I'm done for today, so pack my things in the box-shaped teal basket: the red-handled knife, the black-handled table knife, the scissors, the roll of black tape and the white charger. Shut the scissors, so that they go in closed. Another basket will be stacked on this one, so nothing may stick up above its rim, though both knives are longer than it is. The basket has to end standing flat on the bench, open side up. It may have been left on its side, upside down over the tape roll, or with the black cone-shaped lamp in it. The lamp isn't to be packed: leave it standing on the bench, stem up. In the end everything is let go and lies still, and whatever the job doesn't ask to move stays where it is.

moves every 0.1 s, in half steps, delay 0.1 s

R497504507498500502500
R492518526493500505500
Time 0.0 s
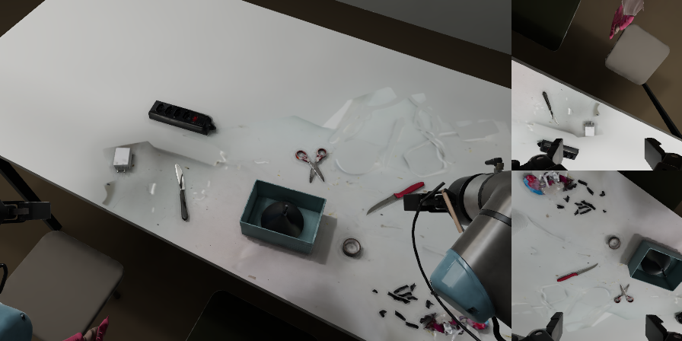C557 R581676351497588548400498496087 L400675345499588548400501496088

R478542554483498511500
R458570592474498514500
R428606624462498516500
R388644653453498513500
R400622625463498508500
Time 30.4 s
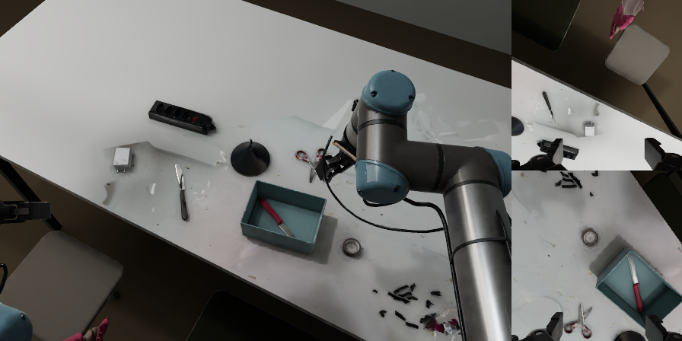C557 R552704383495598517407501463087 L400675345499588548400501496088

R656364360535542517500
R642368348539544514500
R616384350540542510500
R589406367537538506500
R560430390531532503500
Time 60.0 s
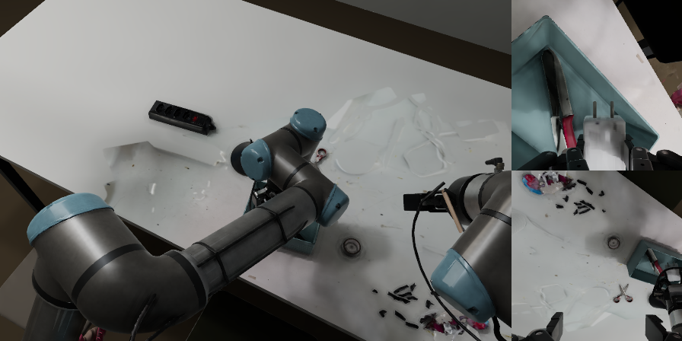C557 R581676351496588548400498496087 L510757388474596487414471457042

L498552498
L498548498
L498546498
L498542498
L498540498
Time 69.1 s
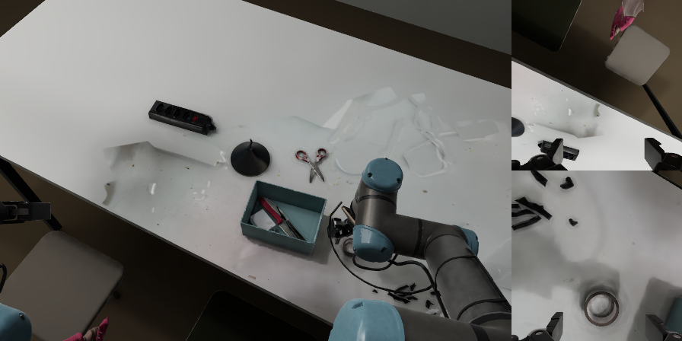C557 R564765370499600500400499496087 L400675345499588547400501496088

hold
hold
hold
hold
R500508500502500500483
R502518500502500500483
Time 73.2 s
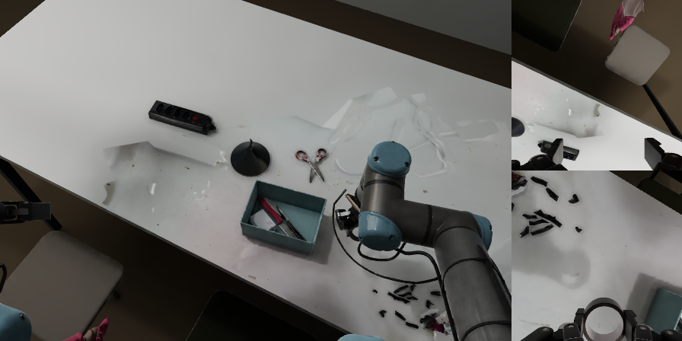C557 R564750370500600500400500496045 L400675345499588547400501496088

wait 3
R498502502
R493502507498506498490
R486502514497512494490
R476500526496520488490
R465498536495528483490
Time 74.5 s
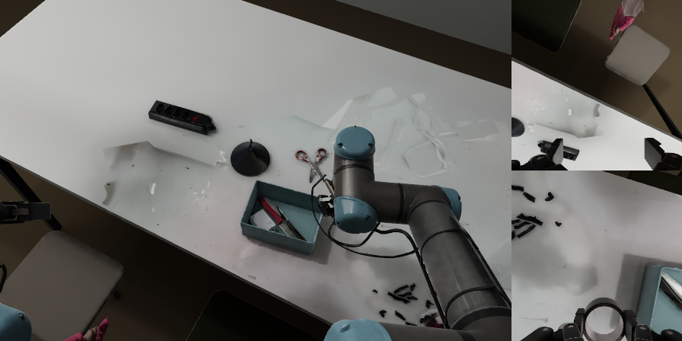C557 R556750378512599497402512517045 L400675345499588547400501496088

R404498561513548468490
R402498558515544469490
R405498553518542471490
R412498544518536475490
R425500536517530479490
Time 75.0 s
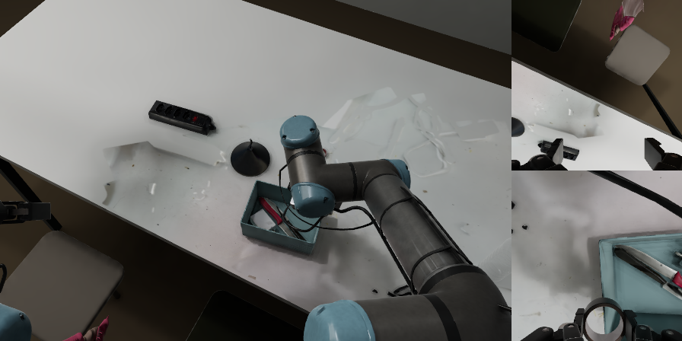C557 R542750387527596499412525541045 L400675345499588547400501496088

R443500525514522486490
R462500516509514491490
R477500510505508495490
R488500504
R494500503
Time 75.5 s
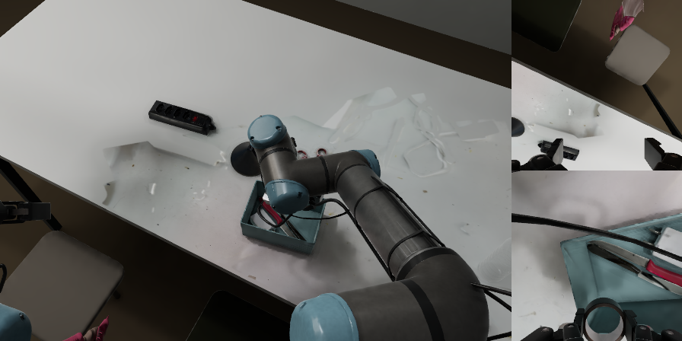C557 R534750391534594502419528552045 L400675345499588547400501496088

hold
hold
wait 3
R502512500
R502522500
R502532500
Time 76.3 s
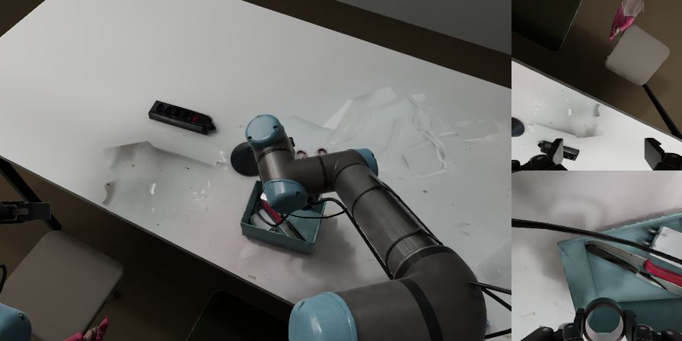C557 R534750391535594502420529552045 L400675345499588547400501496088

R502540498
R502544498
R502546498
R502546500
R502546500
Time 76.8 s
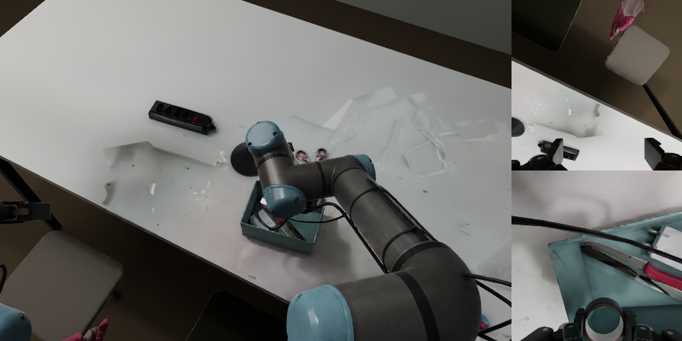C557 R534755391535594502420529552045 L400675345499588547400501496088

R502546500
R502546500500498500490
R502546500
R502546498
R502546498
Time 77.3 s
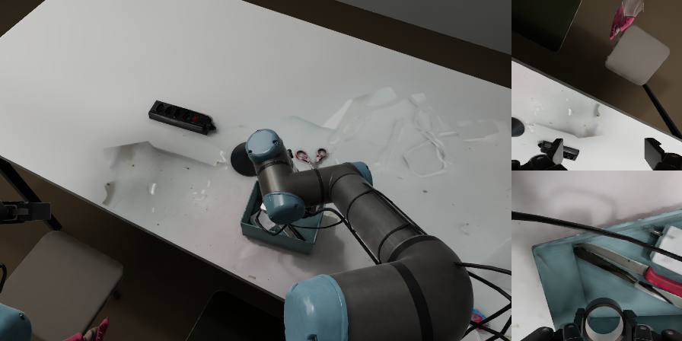C557 R534762391535594502419529552045 L400675345499588547400501496088

R502546498
R502542500
R502538500
R502536500
R502534500
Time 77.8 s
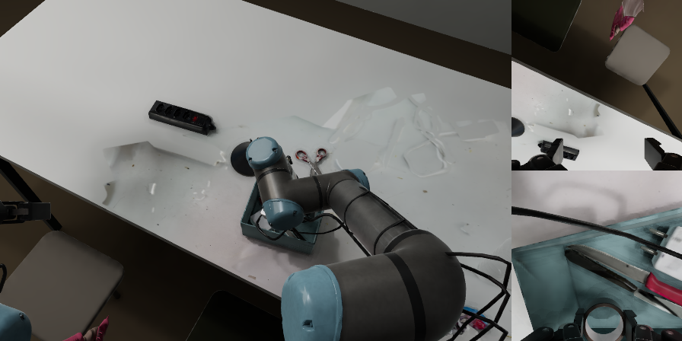C557 R534768391535594502419528552045 L400675345499588547400501496088

R502526498500500500514
R502518498500500500511
R502510498500500500511
R502506498500500500511
R502504498500500500511
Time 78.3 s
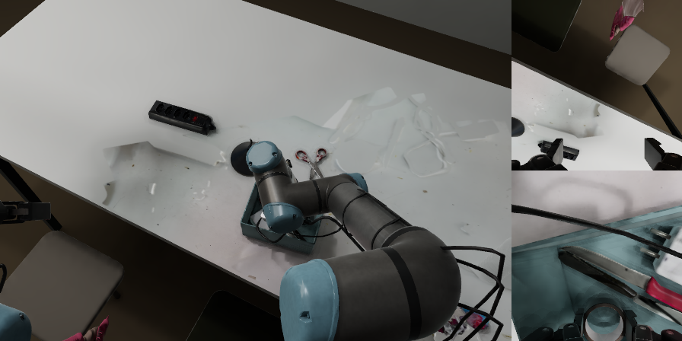C557 R534772391535594503419528552051 L400675345499588547400501496088

hold
hold
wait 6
R492468501
R486438500
R486392502
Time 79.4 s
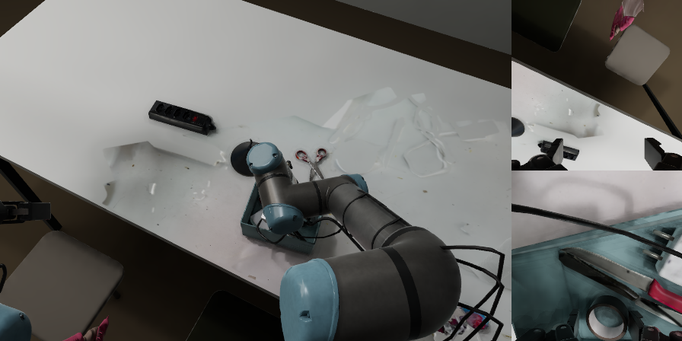C557 R534771391535594502419529551056 L400675345499588547400501496087

R486358502
R492354501500500500531
R494362501500500500531
R496398501500500500531
R498432500500500500531
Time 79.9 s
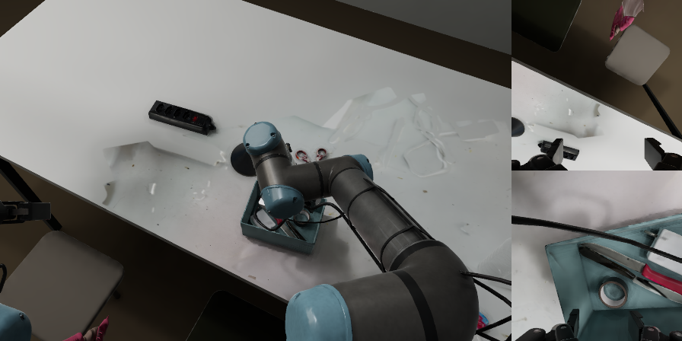C557 R533753391535594502419529551061 L400675345499588547400501496087

R498462500500500500520
R498480500500500500506
R498488500
R498492500
R498496500
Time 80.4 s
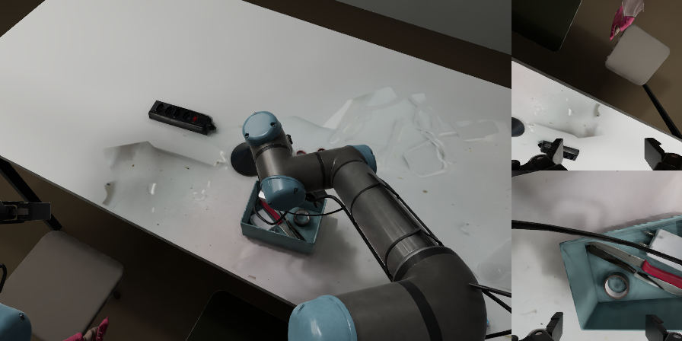C557 R532747391535594502419529551087 L400675345499588547400501496087

hold
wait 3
R501502506500498500500
R501508520497494505500
R502514540493486507500
R506524566488476514500
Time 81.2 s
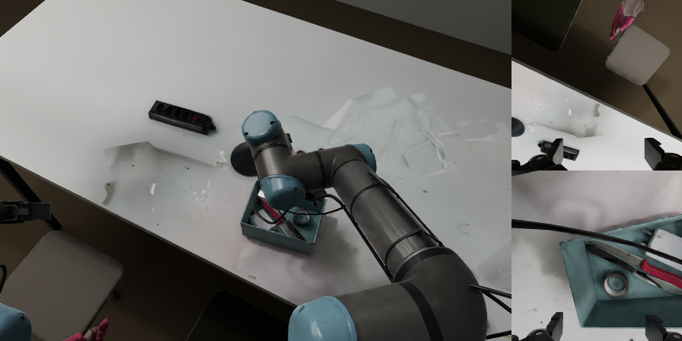C557 R532747392534594502419529551087 L400675345499588547400501496087

R510534592485468519500
R514542615482458525500
R521550632482452529500
R527556646483446531500
R536560652485444533500
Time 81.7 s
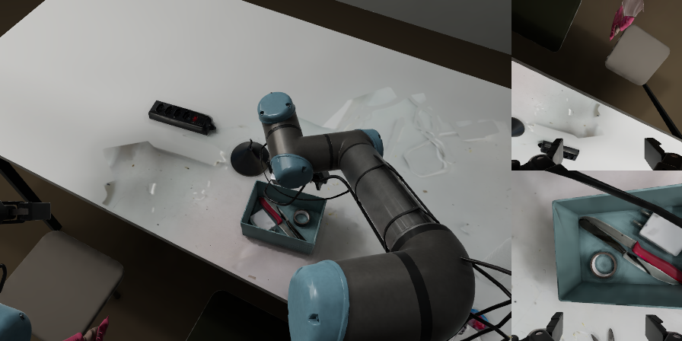C557 R533751406525597500409523533087 L400675345499588547400501496087

R542564653489442534500
R547564649493444531500
R550560638497446531500
R547556622498452527500
R542546601499460522500
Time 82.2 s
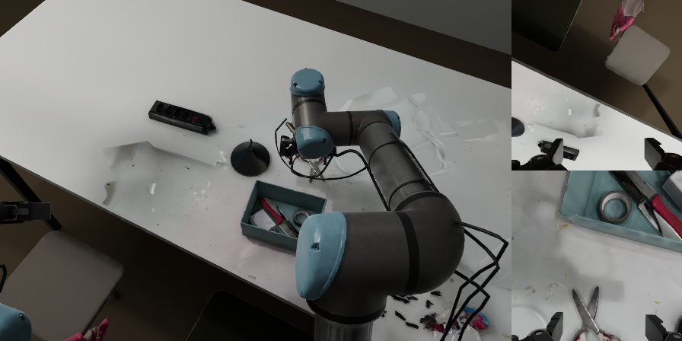C557 R540761430507600499400507502087 L400675345499588547400501496087

R534536574500470516500
R523526547500480510500
R514516526499488506500
R508510513501494504500
R503508506
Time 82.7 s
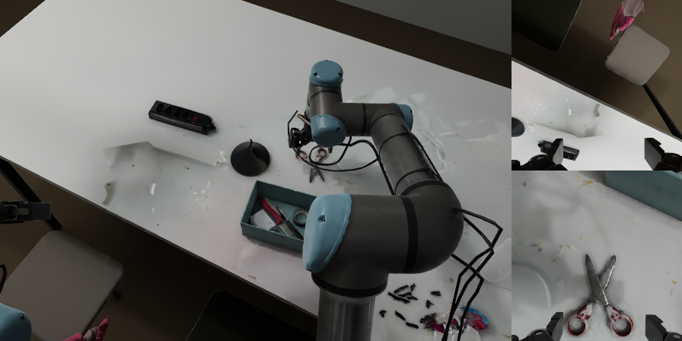C557 R544765439500600500401500489087 L400675345499588547400501496087

R502506502
R502506500
R502506498
R502506498
hold
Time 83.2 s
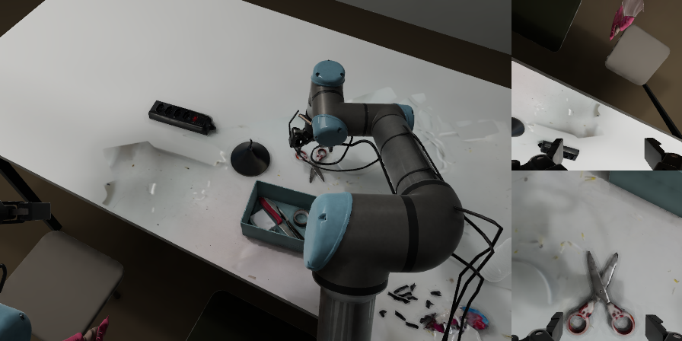C557 R544765440499600501401499488087 L400675345499588547400501496087

hold
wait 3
R500508502
R501516504
R501526506
R501532506
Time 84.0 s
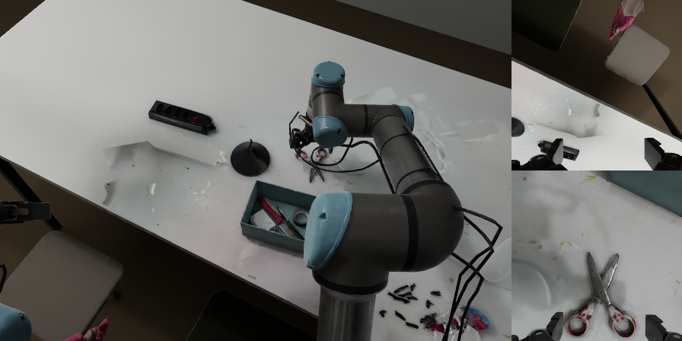C557 R544766440499600500401499488087 L400675345499588547400501496087

R501536506
R501538504
R501538504
R500538502
R500534502
